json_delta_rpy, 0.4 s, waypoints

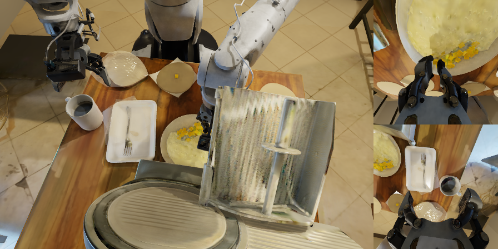R 461 -196 178, 46 7 -88, 14 -99 0, 119. L 513 144 37, 11 -3 -99, -25 -97 0, 9. Camera 813 73 664, -45 0 -89, 0 100 0

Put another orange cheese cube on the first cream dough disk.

{"right": {"rotation": {"roll": 0.1, "pitch": 0.0, "yaw": 0.0}, "grip": 1.00}, "left": {"position": {"x": -17.8, "y": 13.8, "z": 23.8}, "rotation": {"roll": -0.2, "pitch": -0.5, "yaw": -0.1}, "grip": 0.05}}
